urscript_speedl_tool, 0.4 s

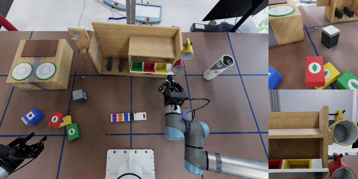R 208 634 300, 6 16 99, 100 1 -6, 13. L -474 693 -3, 20 69 70, 96 0 -27, 68. Camera 811, 2 94 34, 100 -2 0

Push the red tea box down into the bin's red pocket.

speedl(in_tool([0.000, 0.000, 0.000, 0.00, 0.00, 0.00]), a=5) # right
rq_move(255) # right
speedl(in_tool([-0.010, -0.002, 0.145, 0.03, -0.03, 0.00]), a=5) # left
rq_move(59) # left
